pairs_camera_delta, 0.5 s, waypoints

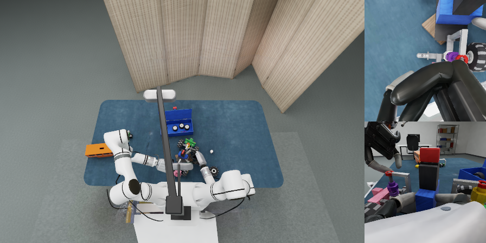R 30 252 1234, -98 -8 20, 17 -87 47, 31, tips -2 92 127, -16 120 152, -14 79 81, -30 80 71, -46 83 61. L -93 302 1187, 10 28 95, 91 36 -21, 34, tips 0 89 126, 20 121 148, 18 80 81, 34 81 71, 54 79 71. Camera 1288, -1 -48 -88

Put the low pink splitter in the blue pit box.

R: position x=+4 y=-1 z=+3 rotation rx=-0.1 ry=+1.1 rz=+0.6 grip=-31 thumb thumb_x=+0 thumb_y=+0 thumb_z=+0 index index_x=+0 index_y=+0 index_z=+0 little little_x=+0 little_y=+0 little_z=+0 | L: position x=+18 y=+30 z=+0 rotation rx=-1.0 ry=+1.9 rz=+4.3 grip=-2 ring ring_x=+0 ring_y=+0 ring_z=+0 little little_x=+0 little_y=+0 little_z=+0
